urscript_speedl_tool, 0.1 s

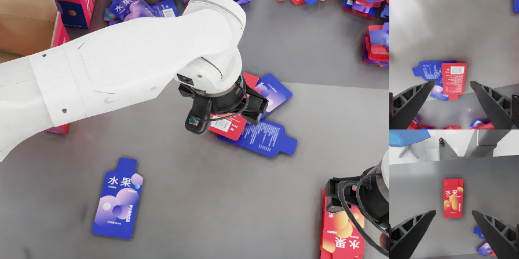R 244 674 162, -1 100 -1, -99 -1 16, 76. L 56 718 347, 16 98 12, -89 9 45, 76. Camera 787, 0 92 39, 100 0 0

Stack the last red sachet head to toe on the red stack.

speedl(in_tool([0.000, 0.000, 0.000, 0.00, 0.00, 0.00]), a=5) # right
rq_move(16) # right
speedl(in_tool([0.003, 0.008, 0.041, 0.00, 0.00, 0.00]), a=5) # left
rq_move(16) # left
